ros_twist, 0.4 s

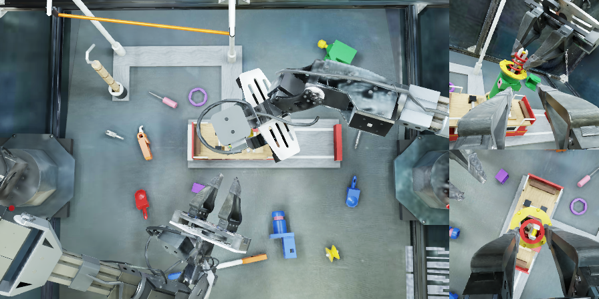R 84 -16 202, -20 44 -87, 90 43 1, 26. L -5 10 199, 95 -31 -1, -27 -82 51, 26. Camera -3 4 857, 8 2 -100, 1 -100 -2

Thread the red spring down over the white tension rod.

right_twist: {linear: {x: 0.000, y: -0.001, z: 0.000}, angular: {x: 0.00, y: 0.00, z: 0.00}}
right_gripper: {position: 0.000}
left_twist: {linear: {x: 0.000, y: 0.000, z: 0.000}, angular: {x: 0.00, y: 0.00, z: 0.00}}
left_gripper: {position: 0.027}
